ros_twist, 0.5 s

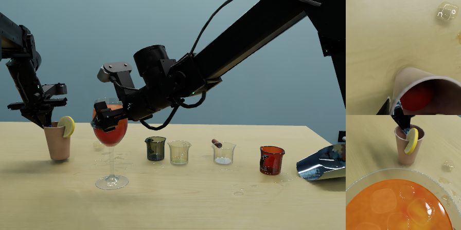R 336 147 151, 50 75 -44, 83 -55 0, 77. L 484 350 90, 28 -18 -94, -23 -97 12, 5. Camera -332 -7 320, 97 2 -23, 2 -100 0

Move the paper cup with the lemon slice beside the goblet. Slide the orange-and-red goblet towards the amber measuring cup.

right_twist: {linear: {x: -0.121, y: -0.124, z: 0.008}, angular: {x: -0.01, y: 0.00, z: -0.03}}
right_gripper: {position: 0.036}
left_twist: {linear: {x: -0.209, y: -0.101, z: 0.007}, angular: {x: 0.00, y: 0.01, z: 0.98}}
left_gripper: {position: 0.000}
